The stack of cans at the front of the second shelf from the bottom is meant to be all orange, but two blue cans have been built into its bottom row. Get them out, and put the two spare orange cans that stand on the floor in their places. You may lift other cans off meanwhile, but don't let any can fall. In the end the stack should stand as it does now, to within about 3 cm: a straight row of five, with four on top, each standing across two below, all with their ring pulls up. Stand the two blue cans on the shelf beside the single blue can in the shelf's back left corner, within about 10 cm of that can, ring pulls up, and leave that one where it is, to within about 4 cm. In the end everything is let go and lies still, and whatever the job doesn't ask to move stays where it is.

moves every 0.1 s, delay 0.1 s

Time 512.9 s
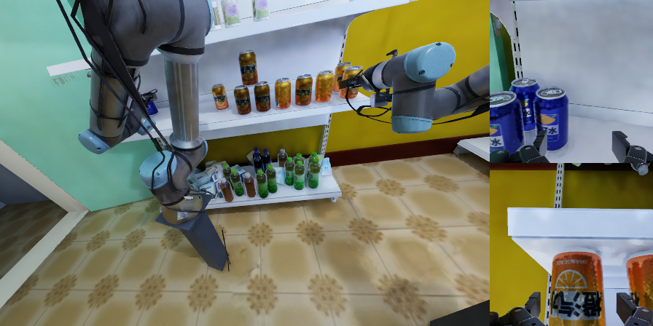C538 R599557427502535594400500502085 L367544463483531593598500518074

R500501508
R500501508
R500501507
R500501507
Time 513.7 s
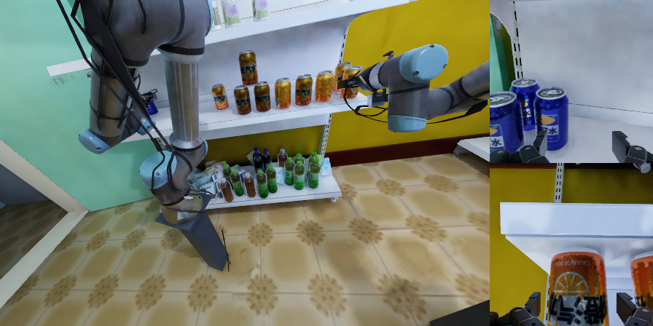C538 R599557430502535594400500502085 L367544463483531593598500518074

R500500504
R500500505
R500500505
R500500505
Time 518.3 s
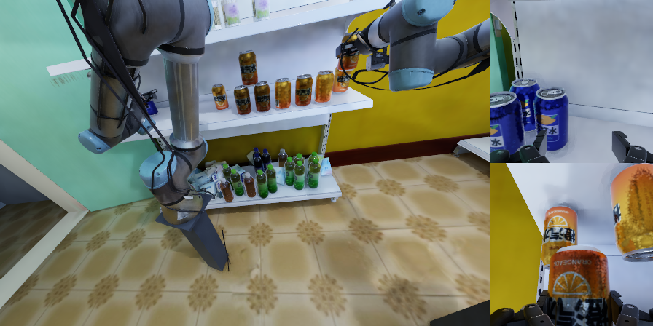C538 R592530435502534594400500502067 L367544463483531593598500518074

R476490500
R476495500
R475499500
R475500500
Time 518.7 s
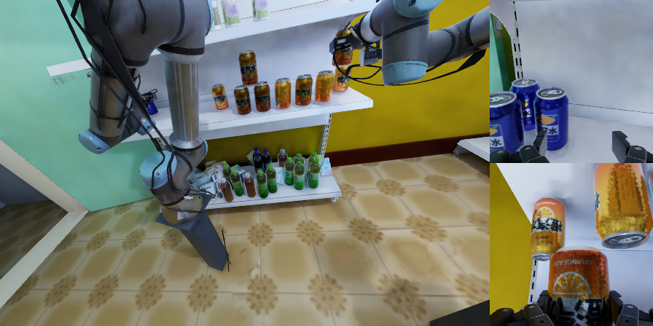C538 R587526434502534594400500502067 L367544463483531593598500518074

R475501500
R475501500
R477501500
R477501500
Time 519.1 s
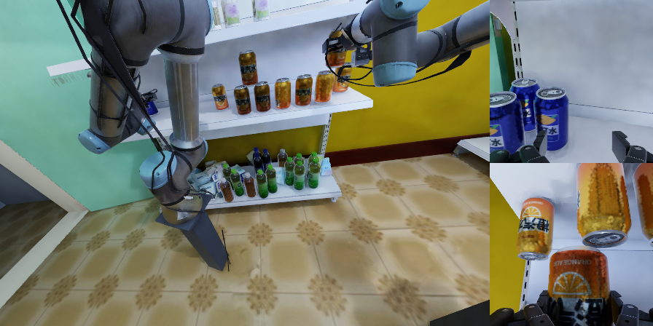C538 R581526434502534594400500502067 L367544463483531593598500518074

R477502500
R477502500
R476502500
R476502500
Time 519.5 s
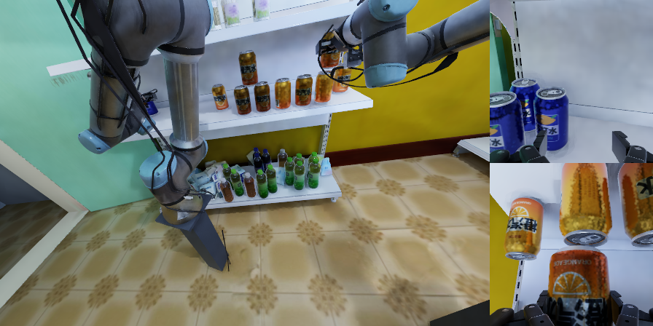C538 R575525434502534594400500502067 L367544463483531593598500518074

R475502500
R475502500
R477502500
R477502500
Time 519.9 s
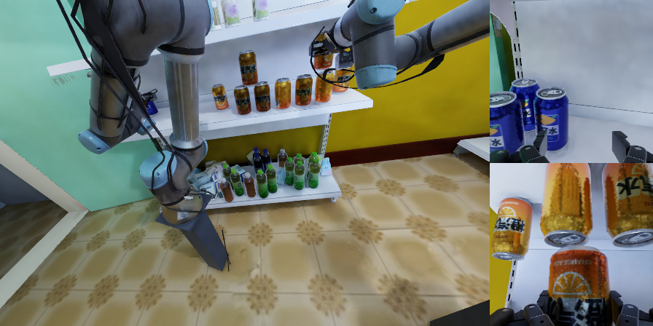C538 R569525434502534594400500502067 L367544463483531593598500518074

R477502500
R477502500
R476502500
R476502500
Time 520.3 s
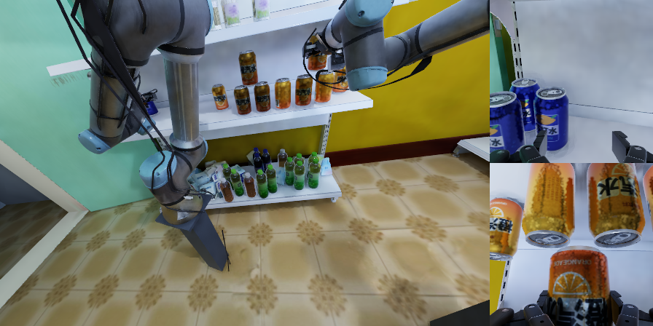C538 R564525434502534594400500502067 L367544463483531593598500518074

R475502500
R475502500
R477502500
R478502500
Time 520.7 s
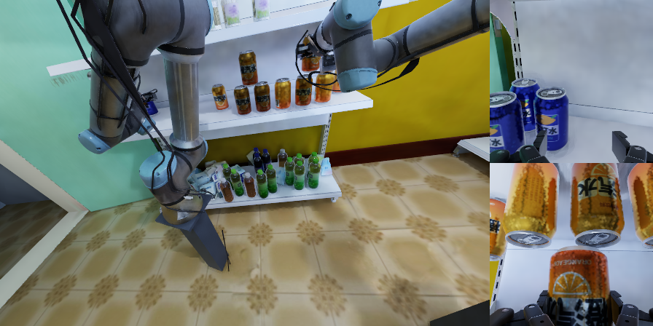C538 R558525434502534594400500502067 L367544463483531593598500518074

R479502501
R479502501
R481502501
R482502500
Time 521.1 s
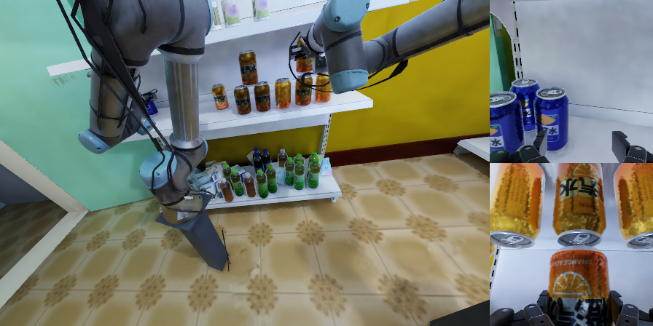C538 R552525434502534594400500502067 L367544463483531593598500518074

R484502500
R485502500
R487502500
R488502500
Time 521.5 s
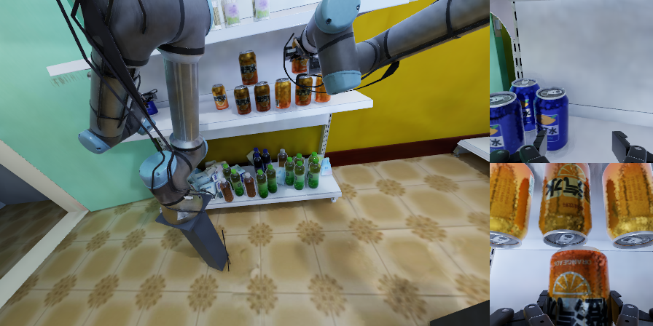C538 R548525434502534594400500502067 L367544463483531593598500518074

R489502500
R490502500
R491502501
R492502501
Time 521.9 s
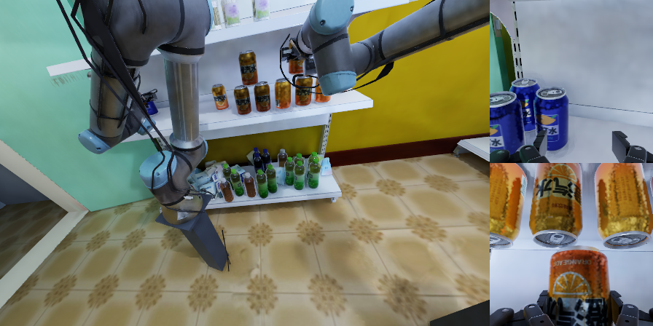C538 R546525434502534594400500502067 L367544463483531593598500518074

R493502501
R494502500
R494502500
R495502500
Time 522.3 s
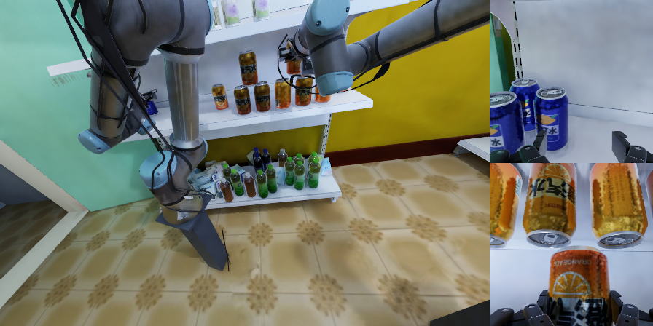C538 R544525434502534594400500502067 L367544463483531593598500518074

R496503500
R497503501
R498504501
R498505501
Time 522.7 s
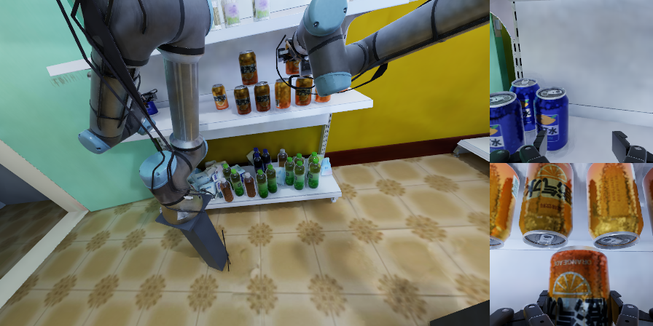C538 R543526434502534594400500502067 L367544463483531593598500518074

R499506501
R499506500
R499506500
R499506500
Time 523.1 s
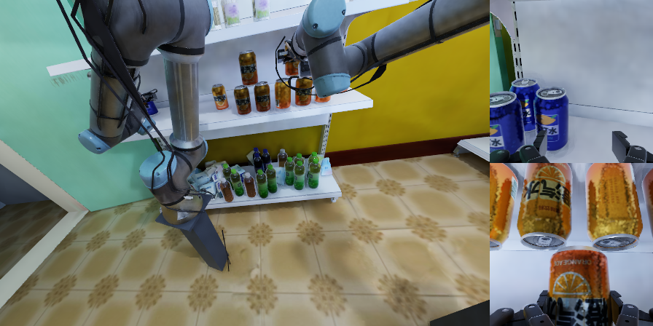C538 R543526434502534594400500502067 L367544463483531593598500518074

R499507500
R499507500
R499506500
R500505500
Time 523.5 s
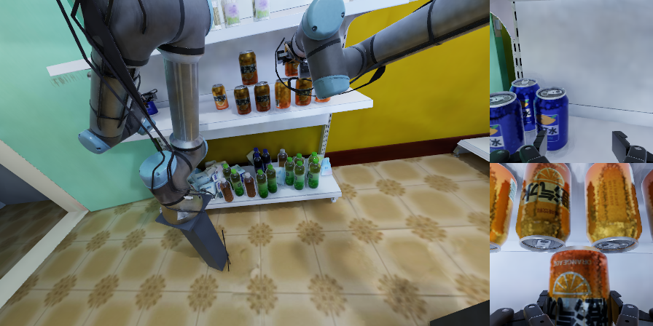C538 R542527434502534594400500502067 L367544463483531593598500518074

R500504500
R500503500
R500503500
hold
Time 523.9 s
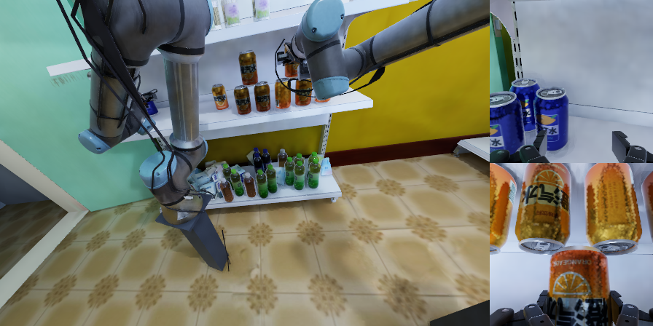C538 R542528434502534594400500502067 L367544463483531593598500518074

hold
hold
hold
hold
R500499500500500500514
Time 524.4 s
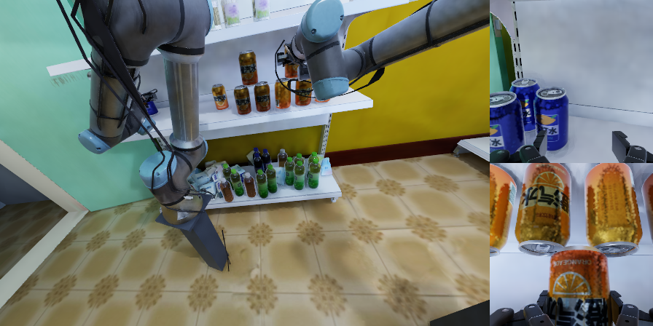C538 R542528434502534594400500502067 L367544463483531593598500518074

R500499500500500500505
R500499500500500500505
R500499500500500500505
R500499494 L506500499500499500500
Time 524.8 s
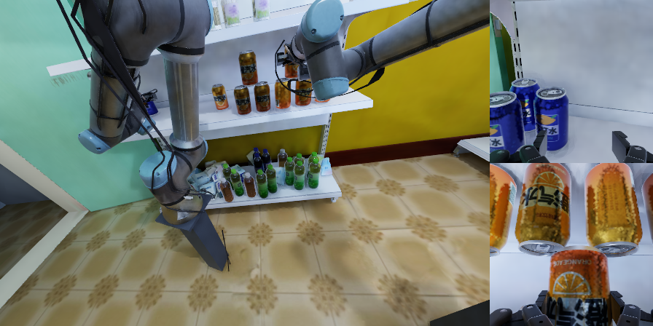C538 R542528434502534594400500502071 L367544463483531593598500518074

R500499488 L511501499500498500500
R500499483 L517502499500497500500
R500499478 L520502499500496500500
R500499476 L522502498500496500500
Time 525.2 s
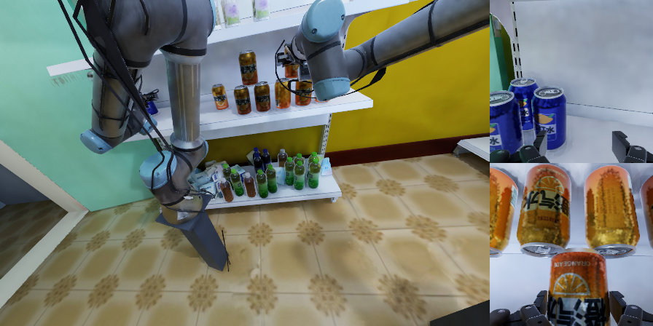C538 R542528432502535594400500502072 L369544462481531593598500519074

R500499475 L523502498500496500500
R500499475 L524502498500496500500
R500499475 L524502498500496500500
R502500476 L524502498500496500500
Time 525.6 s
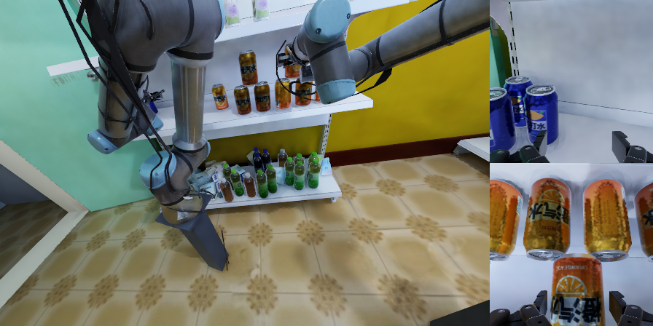C538 R542528426502535594400500502072 L375544462478531592597500523074

R504500476 L523502498500496500500
R509502480 L523502497500496500500
R514503483 L523501497500496500500
R518504488 L523501496500496500500
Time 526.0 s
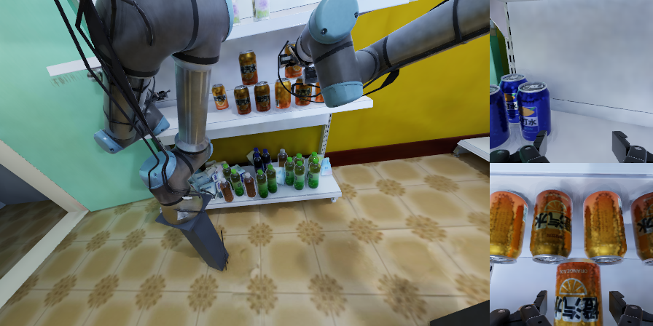C538 R543529421502535594400500502072 L380545461475532592597500526074

R521505491 L524501495500496500500
R523506495 L524501495500496500500
R524506496 L524500494501496500500
R525506497 L524500494501496500500
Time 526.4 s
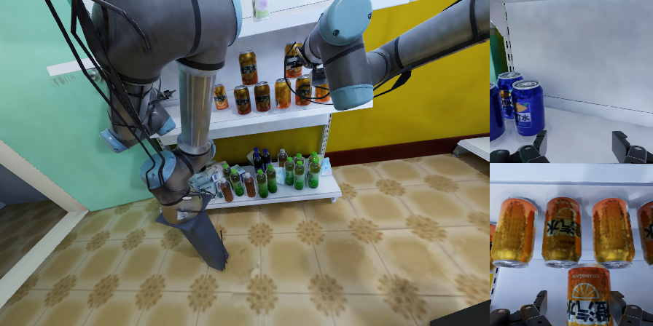C538 R547530418502534594400500502072 L386545460472532591596501529074

R524506498 L523500494501497500500
R524506498 L523500494500497500510
R524506498 L522500494500497500510
R524506498 L522500493500497500510
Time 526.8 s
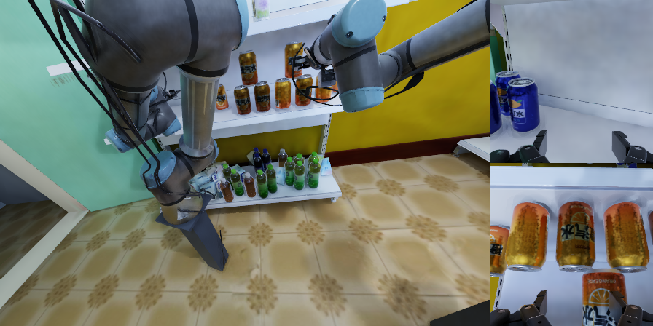C538 R553532418502534594400500502072 L391545459469531590595500532075

R525507498 L522499492500497500510
R525507498 L522499492500497499500
R525507498 L523499491500497499500
R525506498 L523499491500497499500
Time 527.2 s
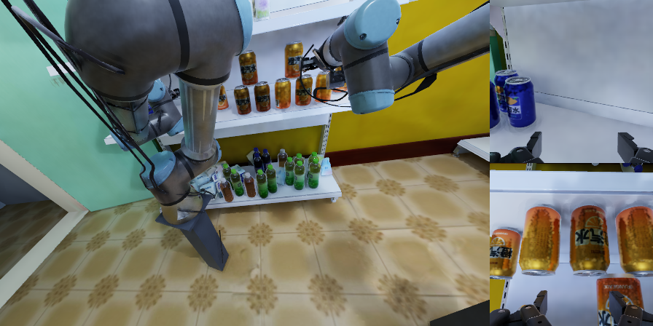C538 R558533417502534594400500502072 L397545457467531589594500534084

R524506498 L523499491
R524506498 L522499491500497500500
R524506498 L522499491
R524506498 L521499490
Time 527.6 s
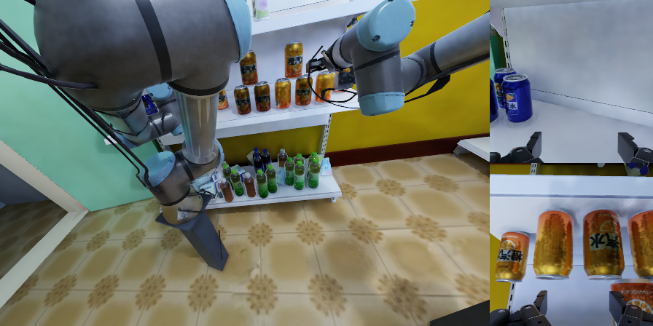C538 R564535417502534594400500502072 L402545455465531588593500536085

R524506498 L521498489500497500500
R524507497 L521498489
R524507497 L521498488
R525507497 L521497489500498500500
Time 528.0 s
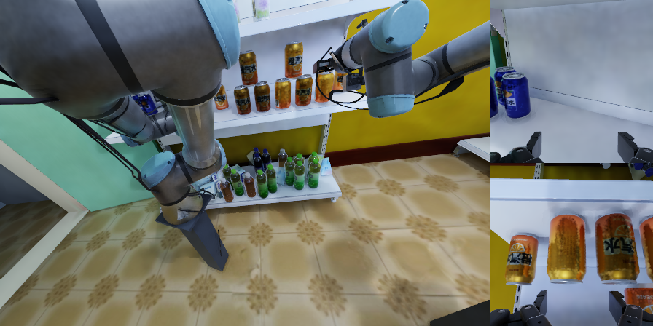C538 R570537416502534594400500502072 L407544453464531588592500538085

R525506498 L521497489
R525506498 L521497489500498500500
R524506498 L520497489
R524506499 L521497489
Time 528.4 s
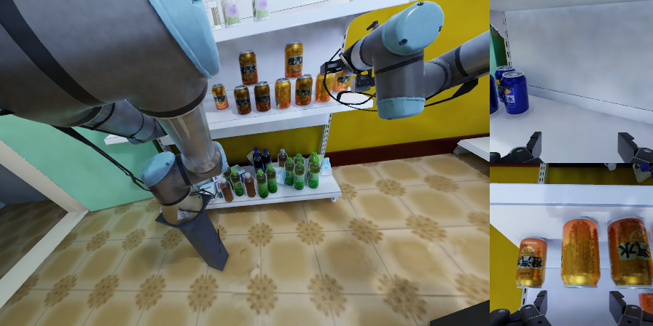C538 R576539416502534594400500502072 L412544450462531587592500540085

R524507499 L521497490
R524507500 L521498490
R524507500 L522498490
R524507500500499500500 L522498490
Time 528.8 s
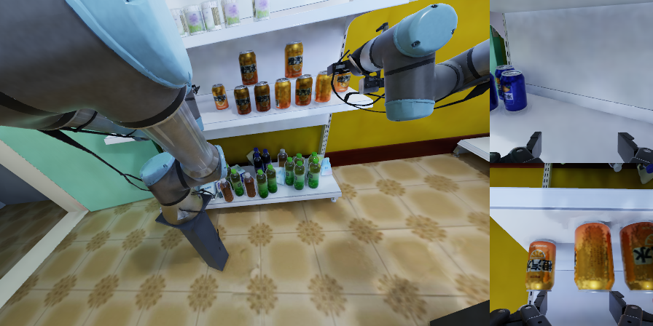C538 R581540415502535594400500502072 L417543447462531587591500541085

R524506500 L521498491
R524506502500498500500 L522499491
R523506503 L522499492
R523507504501497500513 L522500493501501500500
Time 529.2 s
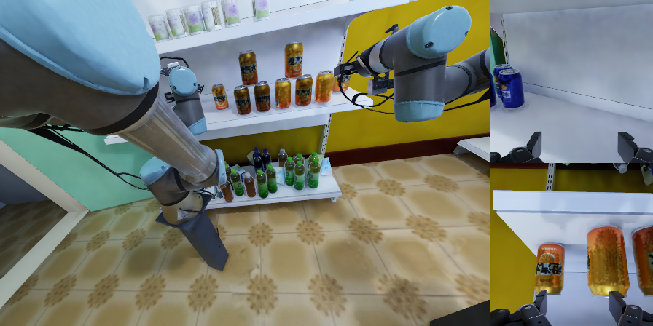C538 R587542416501535594400500502072 L422543445461532587591500541085

R523507505501497500513 L523499494501502500500
R523507507501496500513 L523500495501503500500
R522507508500496500513 L524501496500504500500
R522507509500495500500 L524502497500505500500
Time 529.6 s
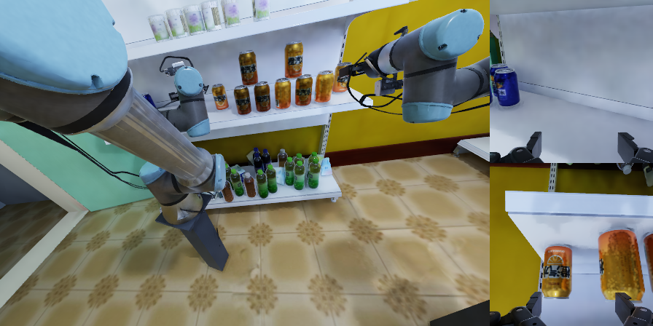C538 R592544417499534594400500499084 L428543443463531587592500539085

R521506510500495500500 L524502497500505500500
R521506511500495500500 L524503499500506500500
R520506512500494500500 L524503500500507500500
R519507513500494500500 L524504501500508500500
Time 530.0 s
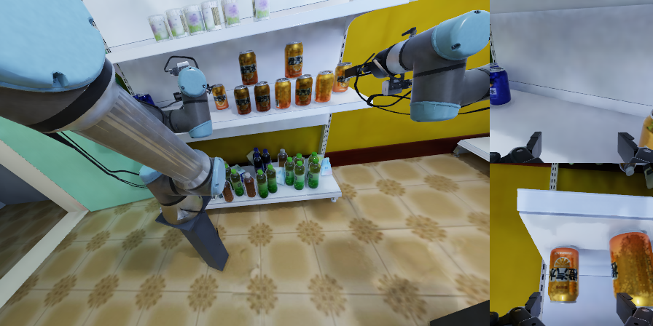C538 R597545419495534594400500495085 L433544443466531589594500535085

R519508514500494500500 L524504502500509500500
R517509515500494500500 L524505503500510500500
R516509516500493500500 L523507504500510500500
R514509518500493500500 L523508505500511500500
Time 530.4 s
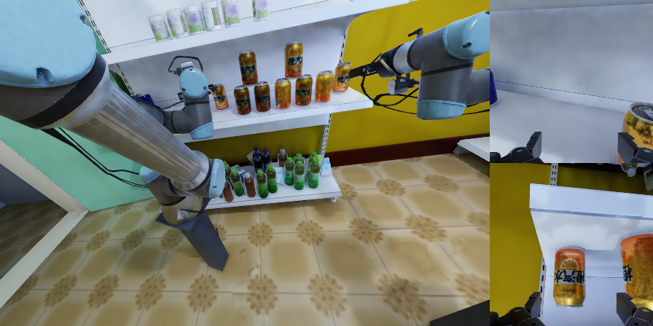C538 R601547422491534593401500490085 L439545443473531591596500529085

R512508519500493500500 L523508505500511500500
R509507521501493500500 L523508506500512500500
R507507522501493500500 L522508506500511500500
R504506521501493500500 L521508506500511500500
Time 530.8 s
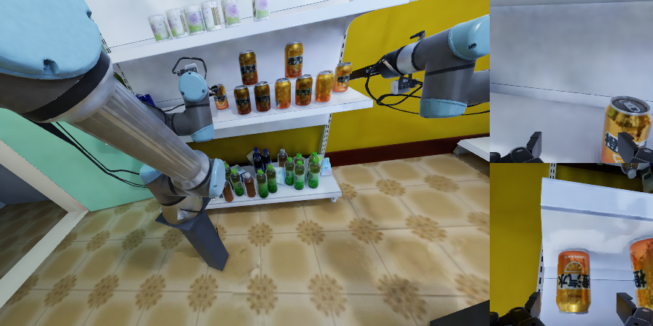C538 R604549427485535593401500484085 L445546444481531593598500520085

R503506520500493500500 L519507506500510500500
R502505518500494500500 L517507505500509500500
R501505517500495500500 L515506505500508500500
R500505515500495500500 L514506504500508500500
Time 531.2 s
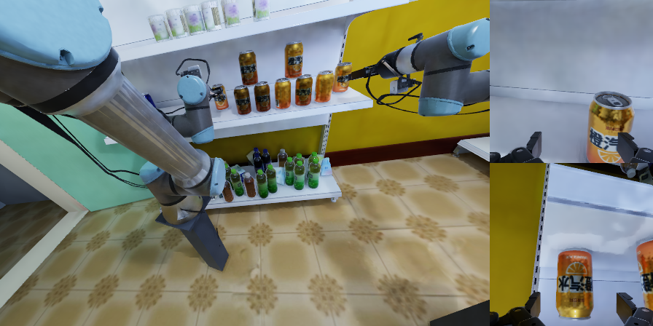C538 R605551432480534592402500479085 L449548446489531595599500511085

R500504514500496500500 L513505504500507500500
R499504513500496500500 L512505503500506500500
R499504512500496500500 L511505503500506500500
R499503511500497500500 L510504503500505500500
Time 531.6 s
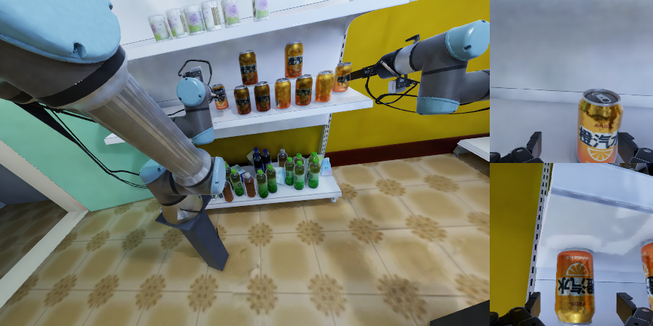C538 R605552435477534591403500475085 L453549447495531595600500505085

R499503510 L509504503500505500500
R500503509500498500500 L508503503500504500500
R500503508 L507503502500504500500
R500502507500498500500 L506503502500503500500
